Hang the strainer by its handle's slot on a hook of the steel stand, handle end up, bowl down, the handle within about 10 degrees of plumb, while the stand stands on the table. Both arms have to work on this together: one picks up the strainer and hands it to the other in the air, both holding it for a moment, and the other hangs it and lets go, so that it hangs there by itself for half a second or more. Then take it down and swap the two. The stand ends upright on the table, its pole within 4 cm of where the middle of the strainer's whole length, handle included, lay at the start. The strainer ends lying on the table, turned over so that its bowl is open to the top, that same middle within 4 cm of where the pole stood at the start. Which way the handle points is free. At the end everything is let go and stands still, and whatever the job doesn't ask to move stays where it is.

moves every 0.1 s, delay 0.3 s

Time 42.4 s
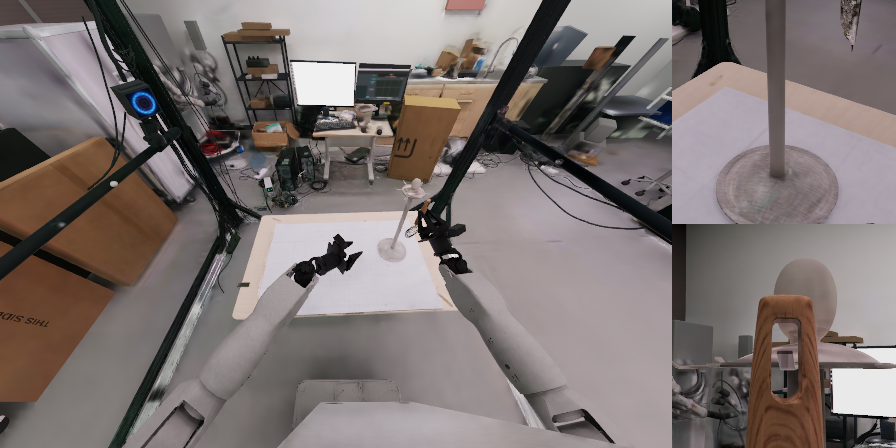C550 R574617367458450576587501549023e615640219 L518646347581517556557500418053e416643224 E500549

R497499504
R496498505
R496498505
R498498506
R498498506
R498498506
R497499506
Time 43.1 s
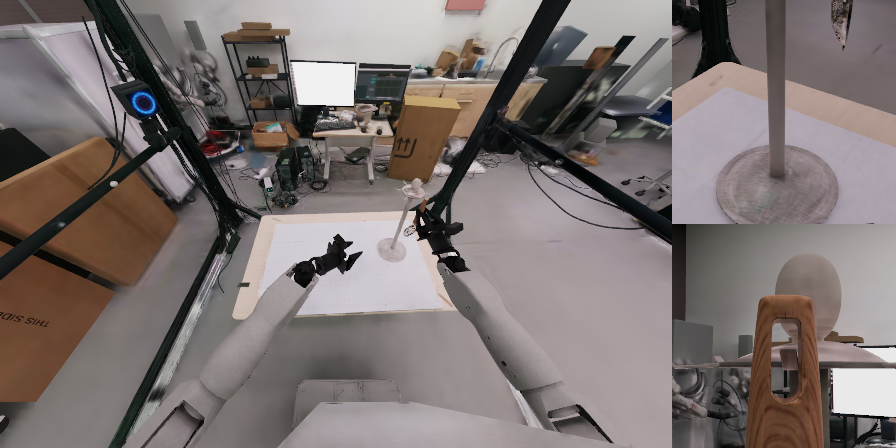C550 R573617370459450576587501549023e614640221 L518646347581517556557500418053e416643224 E500549

R497500505
R498500504
R498502502
R499503501
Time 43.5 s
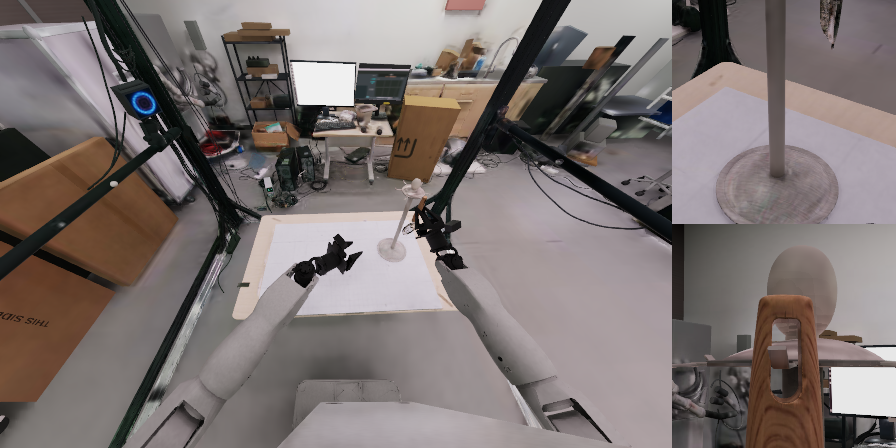C550 R572617372459450576588501548023e613641223 L518646347581517556557500418053e416643224 E500549

R499504500
R499504499
hold
hold
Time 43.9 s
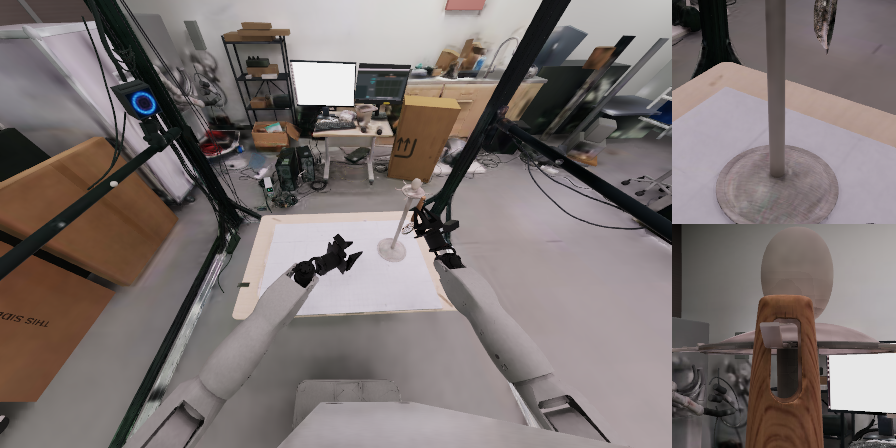C550 R572619372459450577588502548023e613641223 L518646347581517556557500418053e416643224 E500549

hold
hold
hold
hold
